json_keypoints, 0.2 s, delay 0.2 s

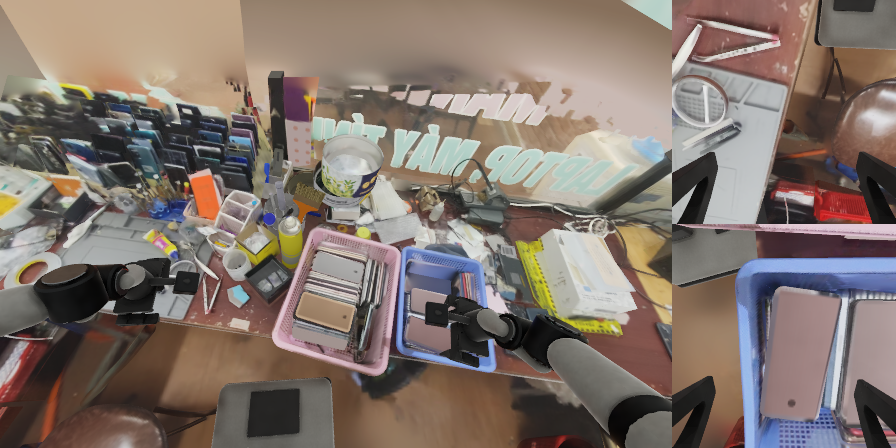R 217 -448 175, 7 24 -97, 97 -25 1, 89. L 315 196 183, 3 3 -100, -100 -4 -3, 89. Camera 96 -135 814, 55 -10 -83, -6 -99 8
{"right": {"points": [209.2, -476.7, 291.6, 164.6, -434.1, 175.1, 270.1, -461.9, 175.7]}, "left": {"points": [310.7, 192.8, 302.4, 260.3, 193.7, 180.7, 369.1, 198.6, 184.4]}}

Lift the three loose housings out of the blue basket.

{"right": {"points": [224.9, -469.1, 244.0, 185.2, -437.6, 124.7, 276.3, -473.0, 125.1]}}
